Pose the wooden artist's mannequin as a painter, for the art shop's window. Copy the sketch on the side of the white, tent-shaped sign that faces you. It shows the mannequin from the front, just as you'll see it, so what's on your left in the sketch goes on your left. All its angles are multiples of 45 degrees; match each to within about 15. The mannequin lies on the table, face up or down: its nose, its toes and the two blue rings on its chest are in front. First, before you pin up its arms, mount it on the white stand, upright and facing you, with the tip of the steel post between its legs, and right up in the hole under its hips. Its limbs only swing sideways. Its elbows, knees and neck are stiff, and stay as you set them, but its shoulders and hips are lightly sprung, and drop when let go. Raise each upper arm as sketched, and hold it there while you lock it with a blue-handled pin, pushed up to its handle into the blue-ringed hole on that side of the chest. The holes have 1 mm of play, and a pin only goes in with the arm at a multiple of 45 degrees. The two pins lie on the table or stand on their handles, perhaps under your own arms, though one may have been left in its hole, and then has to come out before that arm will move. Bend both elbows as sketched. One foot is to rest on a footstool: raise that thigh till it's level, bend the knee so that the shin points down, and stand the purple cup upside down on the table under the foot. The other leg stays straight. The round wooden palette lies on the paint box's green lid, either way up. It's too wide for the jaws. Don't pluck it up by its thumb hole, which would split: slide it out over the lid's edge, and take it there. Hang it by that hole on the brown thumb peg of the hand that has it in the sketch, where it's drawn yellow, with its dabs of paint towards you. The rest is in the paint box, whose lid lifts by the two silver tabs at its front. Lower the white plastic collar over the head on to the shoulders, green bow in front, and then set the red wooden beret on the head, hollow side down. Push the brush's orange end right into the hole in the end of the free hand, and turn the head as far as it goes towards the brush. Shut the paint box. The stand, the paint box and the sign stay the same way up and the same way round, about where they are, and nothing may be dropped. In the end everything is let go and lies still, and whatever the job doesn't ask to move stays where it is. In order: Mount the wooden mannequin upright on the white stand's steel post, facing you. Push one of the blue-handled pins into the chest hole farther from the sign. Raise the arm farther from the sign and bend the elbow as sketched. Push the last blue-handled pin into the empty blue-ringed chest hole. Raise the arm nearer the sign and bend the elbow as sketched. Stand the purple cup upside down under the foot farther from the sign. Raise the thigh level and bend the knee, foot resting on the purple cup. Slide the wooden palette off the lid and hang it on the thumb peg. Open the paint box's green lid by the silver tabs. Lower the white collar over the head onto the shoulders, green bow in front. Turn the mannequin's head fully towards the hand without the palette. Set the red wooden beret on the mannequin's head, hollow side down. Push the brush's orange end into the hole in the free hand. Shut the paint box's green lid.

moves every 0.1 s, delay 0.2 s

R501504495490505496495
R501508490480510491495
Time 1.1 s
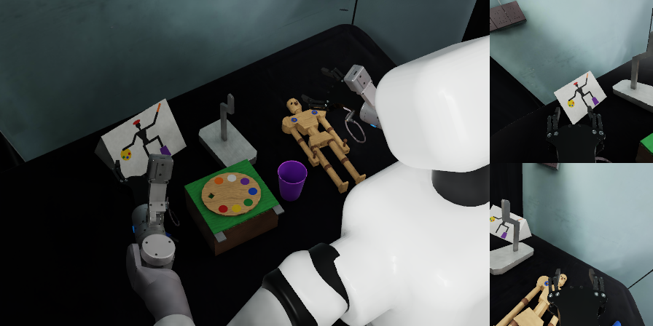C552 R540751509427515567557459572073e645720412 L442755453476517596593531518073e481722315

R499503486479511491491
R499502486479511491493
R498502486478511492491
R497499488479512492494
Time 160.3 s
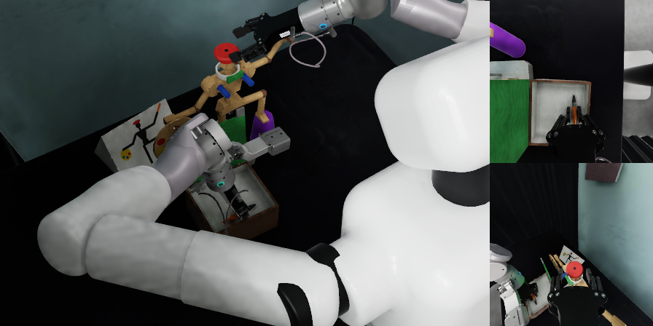C552 R494694477415551509508496600059e627674452 L499765426523597512554497416019e449667352

L502505497499500500492
L502503498
L501503498
L501503498
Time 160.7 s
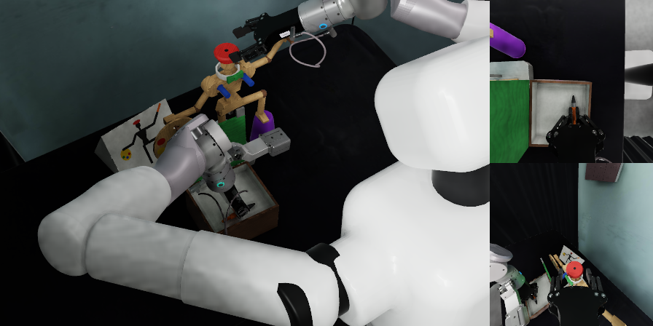C552 R494694477415551509508496600059e628674451 L499765426523597512554498416009e449667352

L501503498
L501503498
L501503498
L501503498
L501503498
L501503498
R515500498500502502500 L502494498
R530499496500503504500 L502485498
R538501496500504505500 L501478500
R523501498500503503500 L500485503
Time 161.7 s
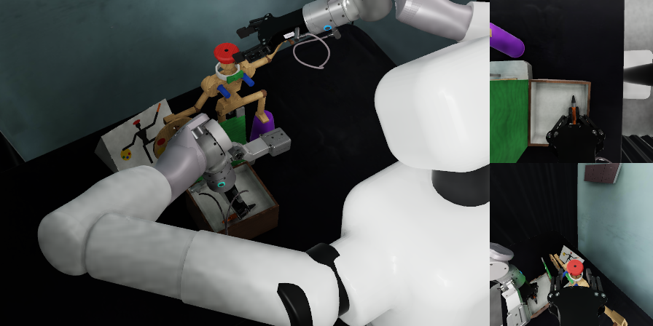C552 R498694476414550510509496599059e631674451 L499764425523597511554497416009e449666352

R521508504 L502483509502500499491
R525511509499500502500 L505476514503499497491
R532516515498502503500 L506470519505498497491
R520512509 L503481511503499498491
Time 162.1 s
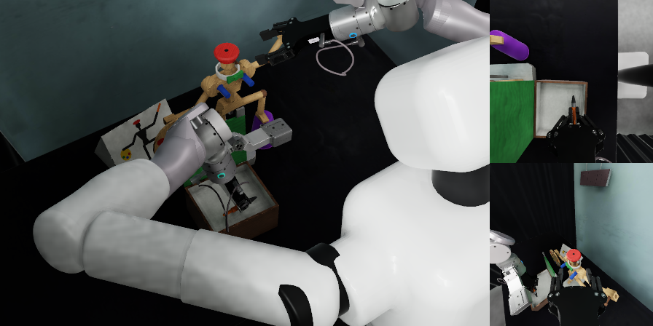C552 R508695476412546512512497599059e643675446 L500757427524596512554497416009e449663351

R517515512 L504482513503499498491
R519517516499499500500 L506476519504498497491
R525523523497500500500 L507470524505498496491
R516516516 L504481516504499497491
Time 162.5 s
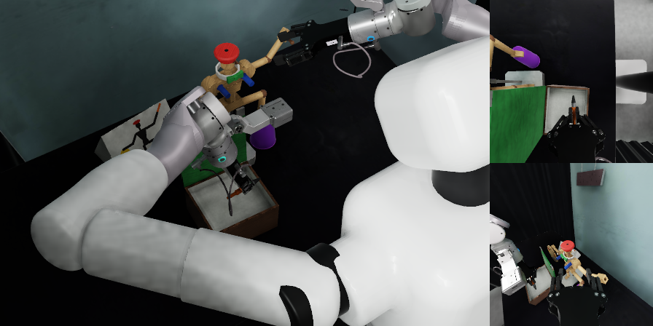C552 R517699480411544512513498599059e650675443 L502749432528595516556498417009e449661351

R514517517 L505481516504499498491
R516520520498499500500 L507477519504498497491
R521527526497500499500 L508471524506498496491
R514520518 L504481516504499497491
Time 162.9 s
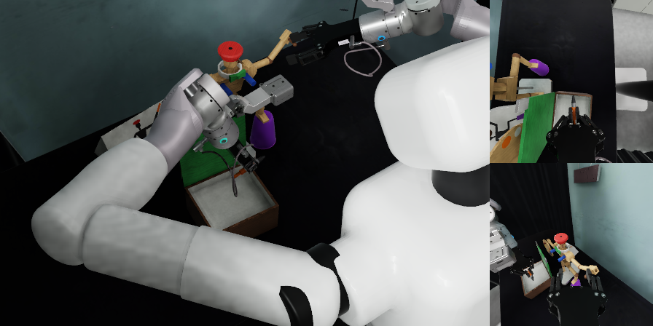C552 R523705487410543510511501599059e653675441 L505740439532592522558499418009e449660353

R512517516498500499500 L505482516504500497491
R513520519498498499500 L508477520505499496491
R516525526498499499500 L510472525506499496491
R509517516 L506482517504499498491
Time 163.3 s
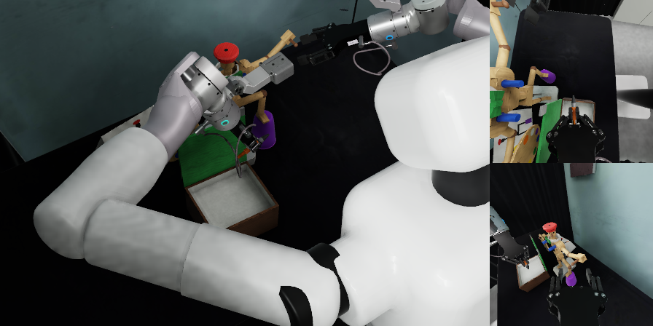C552 R530713495411544508511504599059e652676441 L507732446536589528559501419009e450659354

R503508506 L506481517505499497491
R499502499 L508476522506499495491
R499502499 L510473526507500495491
R499502499 L511474526507500495491
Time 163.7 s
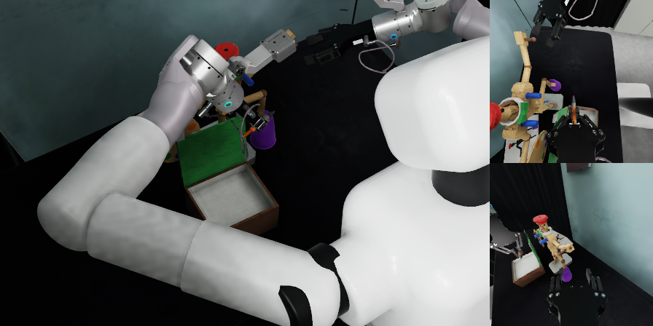C552 R533718501411545507510505599059e651677442 L510723454540585534560503420009e451659357

L511474526507500495491
L510475526507500495491
L511475526507500495491
L512475527508499495491
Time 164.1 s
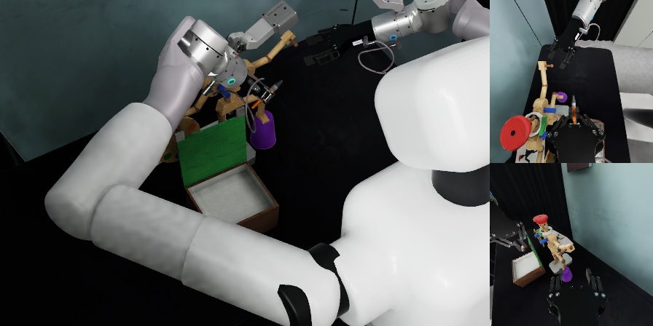C552 R533718500411545507510505599059e651678442 L514713464546578542561506421009e453658361

L512476527508499494491
L513478527507500494491
L513478528508499495491
L513478528508499495491
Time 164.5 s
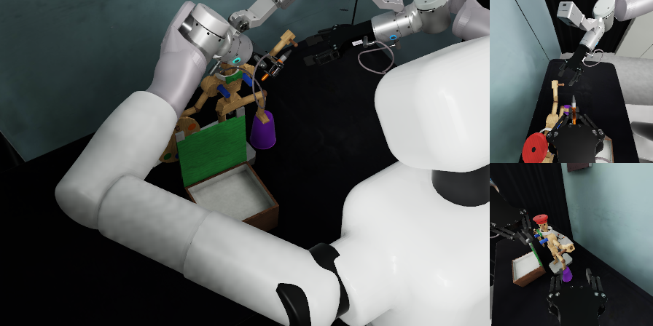C552 R533719500411545507510505599059e650678442 L519703475552570550562510422009e455659365

L514481528508499494491
L515482531509498494491
L516484529509498495492
L515488526508497495491
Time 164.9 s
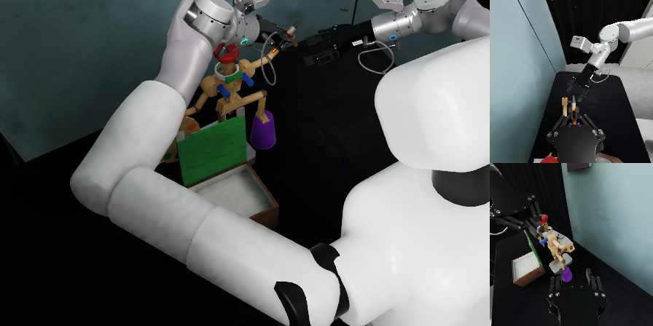C552 R533719500411545507510505599059e650678442 L524694487555559559564514425009e459661371

L512492523507497496492e510514512
L510495518505498497492
L509495515504498497491
L507495513504499498491
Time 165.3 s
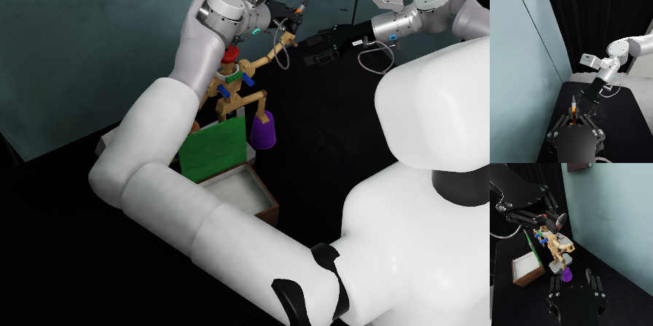C552 R533719500411545507510505599059e650678442 L529690497556549567568518429009e463665376

L506496510503499498491
L504497508502499499491
L502500505502499499492
L499503503503499499492
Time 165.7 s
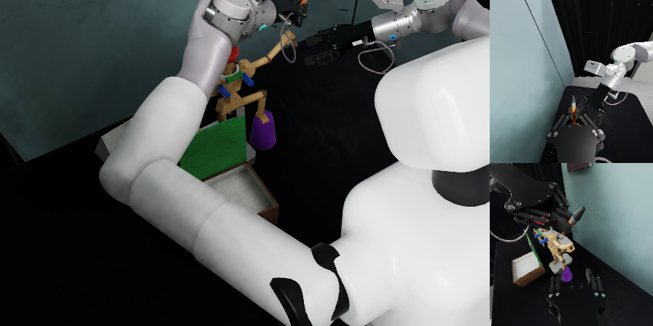C552 R533719500411545507510505599059e650678442 L531689502556545570570520431009e465667378

L498506502
L498506502502499499491
L498504502
L499503500
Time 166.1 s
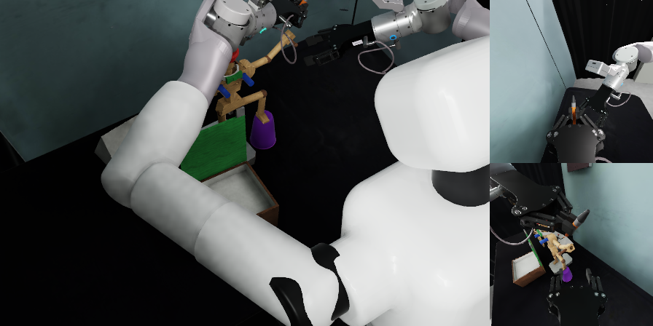C552 R533719500411545507510505599059e650678442 L531690503556541572571521433009e465669378

hold
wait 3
L504505502499498505492
L507510505499495511492
L509506502499498508492
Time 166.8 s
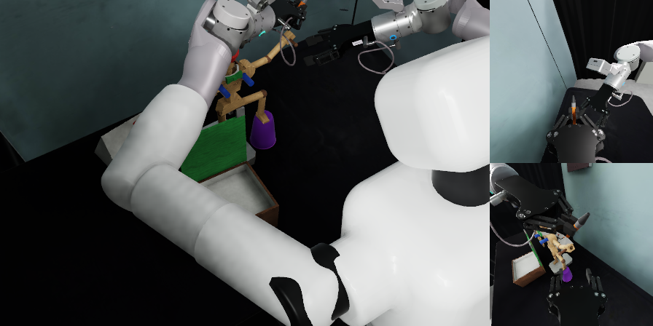C552 R533719500411545507510505599059e650678442 L530691503554542573572522434009e465670378

L508505501499499506492
L504507504499496508492
L507506503499497508492
L506502501500499505492
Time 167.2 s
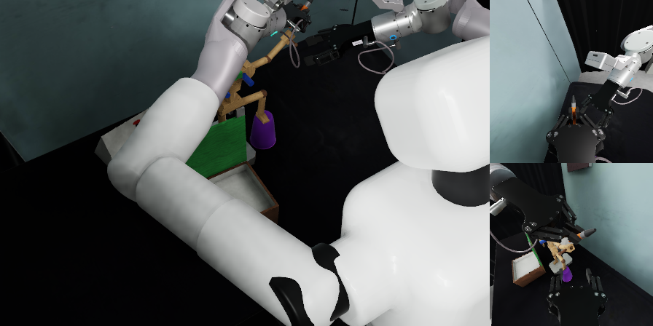C552 R533719500411545507510505599059e650678442 L532695505545549575572530437009e468668381

L503502502500499504492
L503505502499498505492
L504505503499497506492
L504505503499497507492
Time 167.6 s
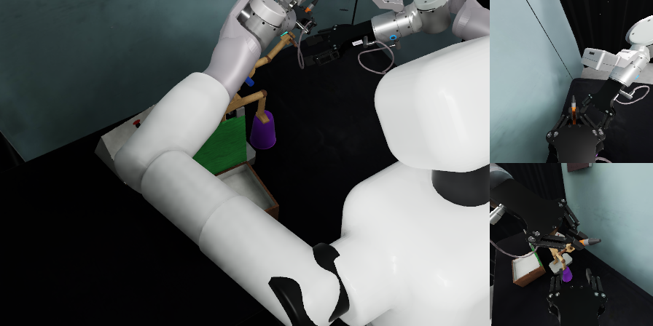C552 R533719500411545507510505599059e650678442 L534697506539553575571535439009e470667383

L504503502500499505492
L503501501
hold
hold
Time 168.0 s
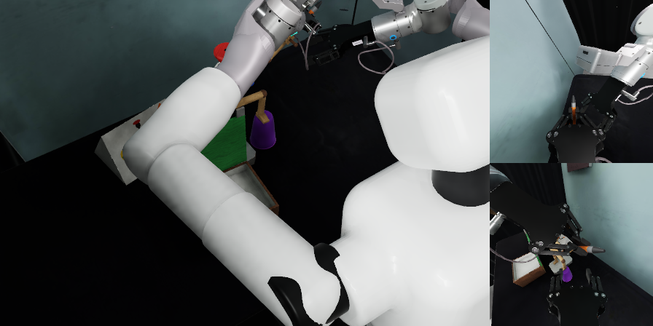C552 R533719500411545507510505599059e650678442 L535699507533556576570539441009e472666386

hold
L498500500499499500492
L496502499
L496502498
L496502498
L496504497
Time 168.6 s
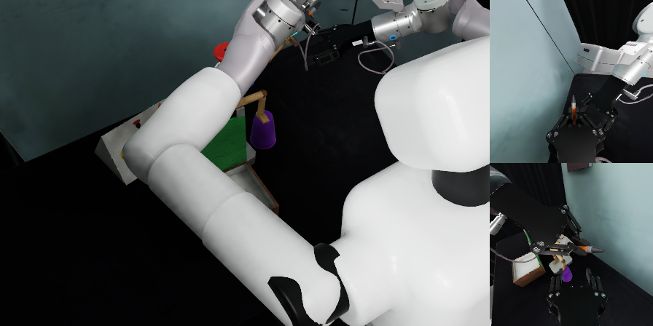C552 R533719500411545507510505599059e650678442 L535700506532557576570539441009e472666385

L495505496
L497504497
L496503498
L495504497
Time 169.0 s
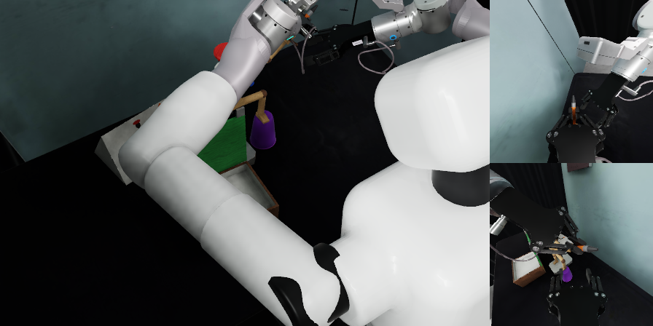C552 R533719500411545507510505599059e650678442 L533701505532557576571539441009e471666384

L495504497
L496504497
L496504496
L496504497
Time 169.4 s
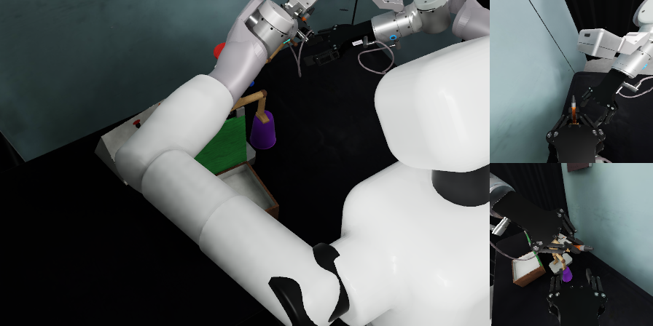C552 R533719500411545507510505599059e650678442 L531702504532557576571539441009e470667383

L497503498
L498502499
L498502499
L498502499
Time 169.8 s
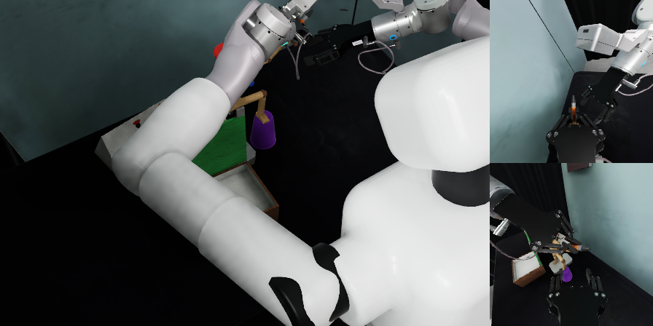C552 R533719500411545507510505599059e650678442 L531702504532556576570539441009e469667382

L498502500
L498502500
L498502500
L499502500
L498499499501499499491
L498495499502500497491
L499494499502500496491
L499493499503500495492
L498491499504500494492
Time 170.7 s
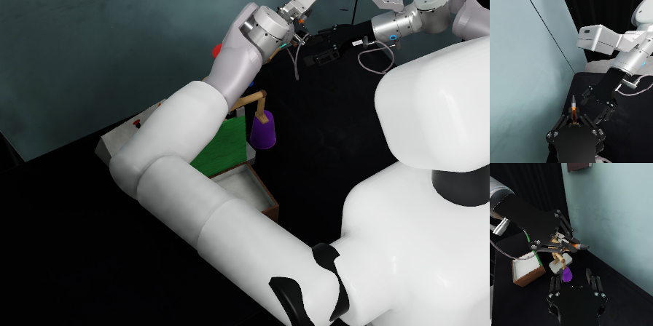C552 R533719500411545507510505599059e650678442 L530702503533554577571539442009e468668381

L498493499504500494492
L497493498504500494492
L496493498505500493492
L496494498504499494492
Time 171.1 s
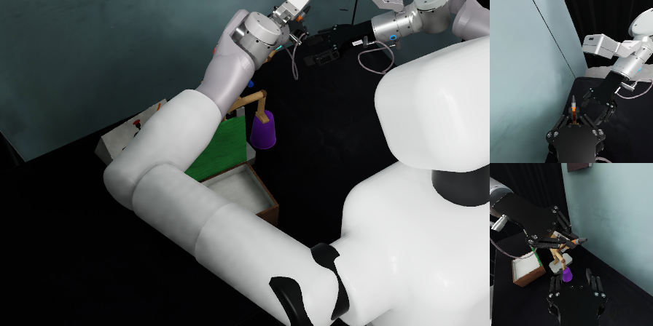C552 R533719500411545507510505599059e650678442 L529699503538548579574536443009e465671378

L496495497504499494492
L496493497505500493492
L496495498504500493492
L496495498504500493492
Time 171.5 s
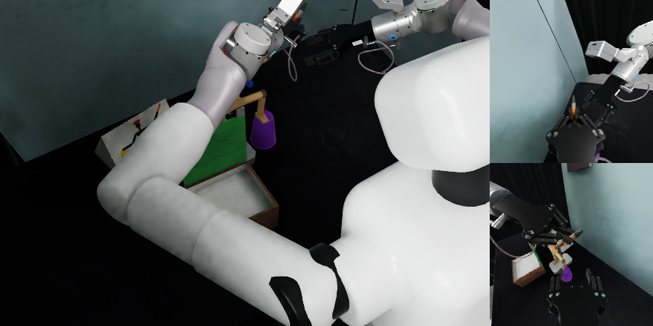C552 R533719500411545507510505599059e650678442 L528697502541539582577533446009e463675375

L495494497505500493492
L496496497504499495492
L498498499
hold
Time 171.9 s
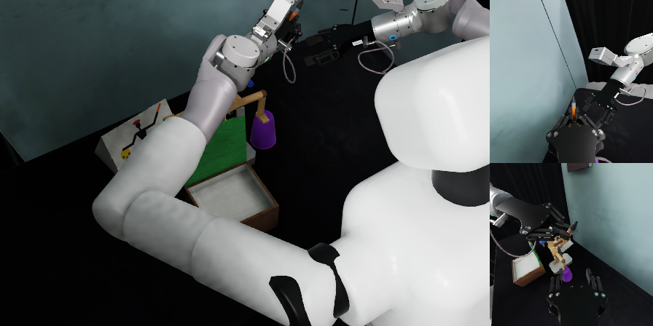C552 R533719500411545507510505599059e650678442 L526695501544530584580529448009e461678371

L500497501
L500497501
L500497501
L500497500
L500498500
L501498500
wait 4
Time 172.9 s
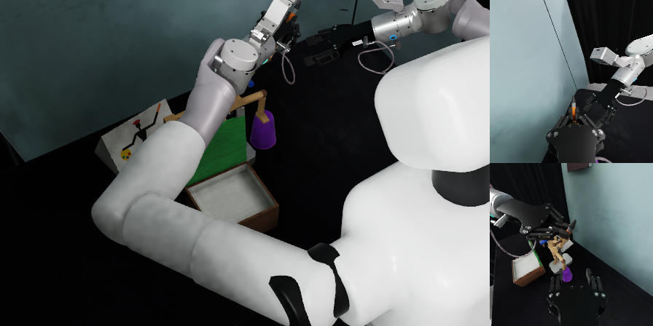C552 R533719500411545507510505599059e650678442 L526695501544529585581528449009e461679371

L502502501498500502492
L503505502496500505492
L503506502496500506492
L503507502496500506492
L502505501498500504492
L501502500
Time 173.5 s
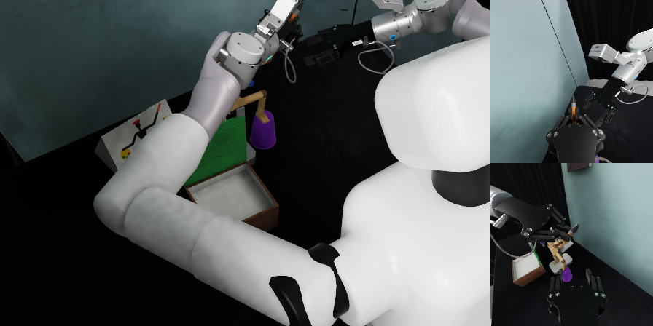C552 R533719500411545507510505599059e650678442 L527697501542535584579531447009e462677372

L500503500
L501502500
L500502500
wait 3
L500500500500500500514
L500501500500500500513
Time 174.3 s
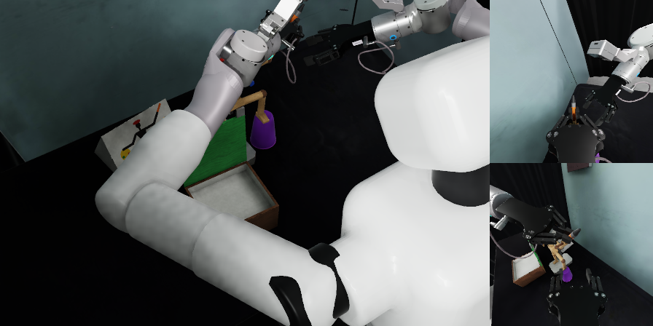C552 R533719500411545507510505599059e650678442 L527697502541537583579532447009e462676373

L500501500500500500510
L500500500
hold
hold
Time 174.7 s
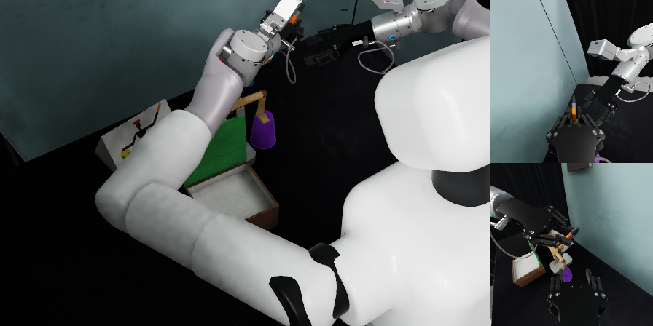C552 R533719500411545507510505599059e651677442 L527698502541537583579532447020e462676373

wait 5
R510495499 L495495488
R521489499 L489491476499501500500
R524488500 L484492470497503501500
R521489500 L483493469495505502500
R518490499 L483494470495505502500
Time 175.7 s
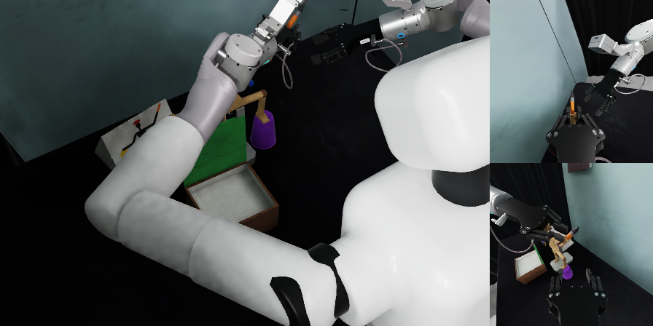C552 R538716500411545506510505599059e654676440 L525696495542539582578531445020e459675368

R518490500 L482495470495504502500
R519490500 L482497469494505502500
R518490500 L482497471495505502500
R511493501 L479501473495505503500
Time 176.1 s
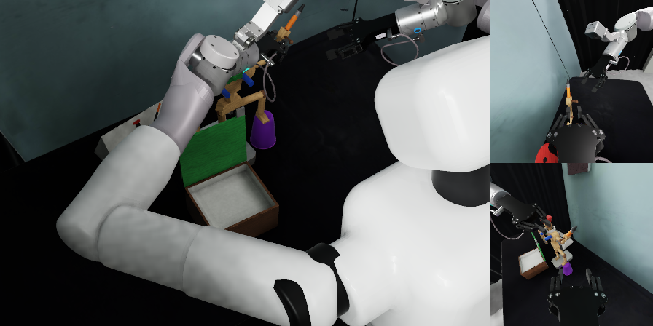C552 R545713499411545506510505599059e659673437 L518695482547546575572528437020e452670358

R504496500 L477504472495505503500
R501497500 L476504475495504502500e493497477
R500498500 L475507477495504502500e495499479
R500498501 L474509478495504501500
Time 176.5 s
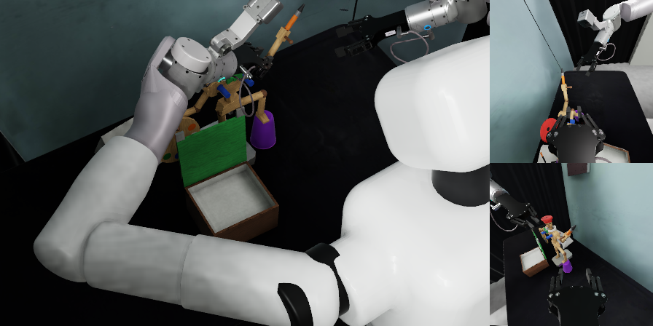C552 R549711499411545506510505599059e661672436 L510696470551554567566526429020e448667349

R501498501 L473509480496503501500
R501498501 L471511481496503502500
L471513481495504502500
L471513483495503502500
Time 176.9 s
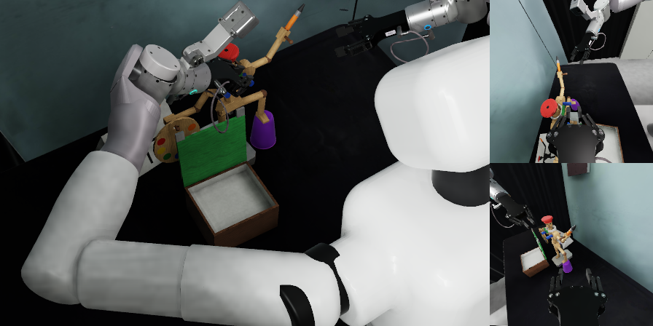C552 R549711499411545507510505599059e661672436 L501700461555559559560522423020e447666341

L471513484496503501500
L470514484496503501500
L470514485496502502500
L471514485496503501500
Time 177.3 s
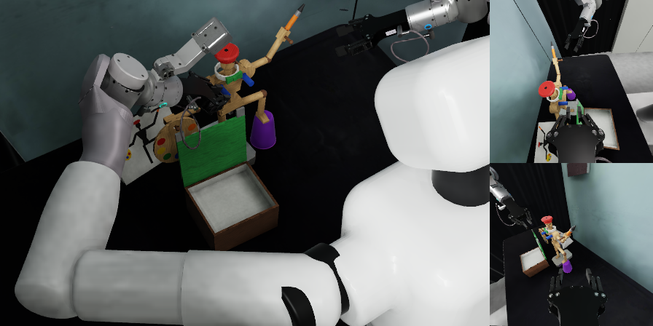C552 R549711499411545507510505599059e661672436 L490706453557564552554518418020e446665337

L472515485496503501500
L472515487496502501500
L483509492
L486508494498500501500
